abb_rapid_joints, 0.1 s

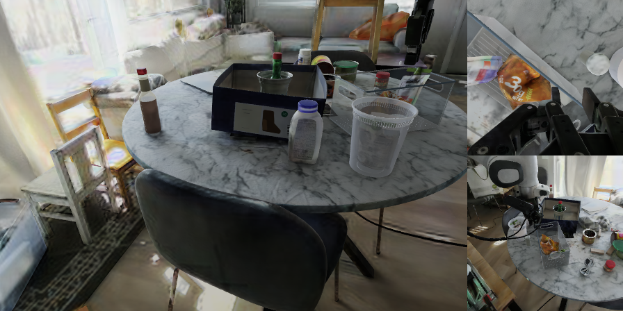R joints -17 -8 -8 -140 -1 132 -27, 418 -193 199, -4 1 -100, -4 100 1, 31. Camera 284 565 358, 57 -65 -51, -76 -64 -3
MoveAbsJ [-16.7,-7.6,-8.1,-140.3,-0.7,132.3,-27.1], vmax, fine, tool0;
g_MoveTo 30.9;

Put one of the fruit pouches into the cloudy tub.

MoveAbsJ [-18.8,-4.6,-10.2,-137.4,-0.8,133.3,-27.4], vmax, fine, tool0;
g_MoveTo 31.1;
